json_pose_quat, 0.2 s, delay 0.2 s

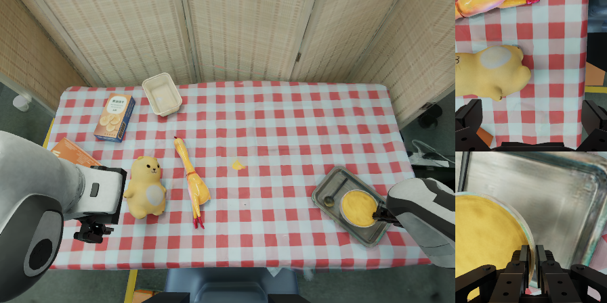R 353 -461 94, 9 16 -98, -46 -87 -19, 7. L 332 252 319, 1 0 -100, -100 0 -1, 85. Camera 246 -14 864, 38 2 -92, 2 -100 -2
{"right": {"position": [0.353, -0.461, 0.094], "rotation": [0.090, -0.966, 0.242, -0.025], "gripper": 0.007}, "left": {"position": [0.332, 0.252, 0.319], "rotation": [0.005, -0.705, 0.709, -0.004], "gripper": 0.085}}

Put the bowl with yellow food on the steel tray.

{"right": {"position": [0.351, -0.493, 0.085], "rotation": [0.092, -0.966, 0.240, -0.022], "gripper": 0.000}}
